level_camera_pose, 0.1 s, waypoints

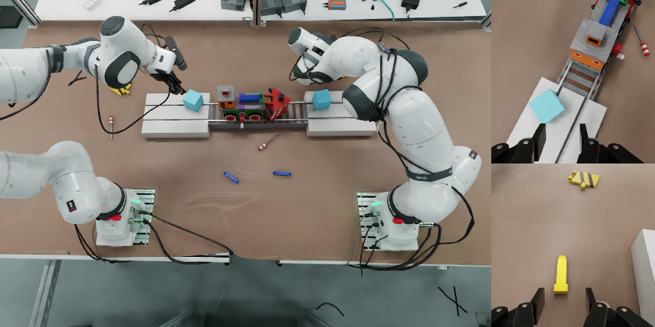R 405 1111 875, 67 74 9, 16 -3 -99, 51. L -259 893 649, 28 95 14, 43 1 -90, 41. Camera 1157, -2 93 36, 100 2 0
R601778469567574509516497401051 L435723412528595514543501410041

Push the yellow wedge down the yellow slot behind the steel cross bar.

R604782471567573511517499401050
